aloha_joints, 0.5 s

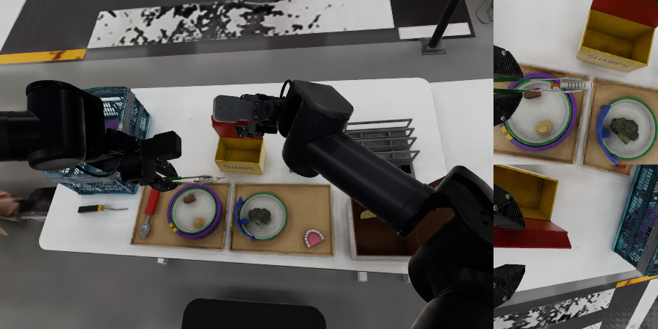R joints -52 -40 64 -94 -5 29 33, 577 -67 193, 46 52 -72, 87 -11 47, 42. L joints -103 35 -121 -109 72 53 -9, 419 114 164, 9 -16 -98, -99 -13 -7, 18. Camera 143 -205 858, 41 16 -90, 4 -99 -16
[-1.793, 0.608, -2.114, -1.899, 1.251, 0.930, -0.164, 0.18, -0.899, -0.694, 1.119, -1.642, -0.094, 0.511, 0.582, 0.44]

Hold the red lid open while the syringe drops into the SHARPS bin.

[-1.773, 0.477, -2.168, -1.690, 0.972, 0.678, -0.389, 0.00, -0.899, -0.694, 1.119, -1.642, -0.094, 0.511, 0.582, 0.43]
